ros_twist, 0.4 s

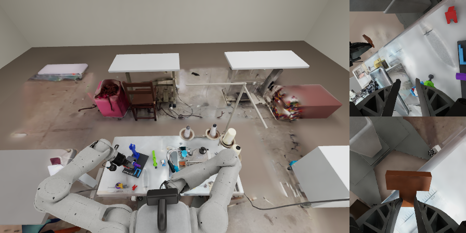R 197 -9 97, 5 22 -97, 70 69 19, 19. L 336 232 241, -16 -58 -80, 47 67 -58, 25. Camera -71 -56 1216, 66 -2 -75, -5 -100 -2

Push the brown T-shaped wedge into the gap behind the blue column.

right_twist: {linear: {x: 0.062, y: 0.174, z: 0.140}, angular: {x: 0.33, y: 0.44, z: -1.27}}
right_gripper: {position: 0.007}
left_twist: {linear: {x: 0.003, y: 0.000, z: 0.000}, angular: {x: 0.00, y: 0.00, z: 0.00}}
left_gripper: {position: 0.025}
